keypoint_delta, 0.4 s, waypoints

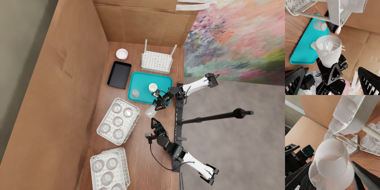R 89 1025 181, -75 -6 -66, -36 87 33, 60. L 89 976 77, -35 46 82, -37 -87 33, 90. Camera 1310, 0 96 27, 100 0 0

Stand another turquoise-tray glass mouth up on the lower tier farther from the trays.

R496499496493510510505478495 L497509503499502499501501499
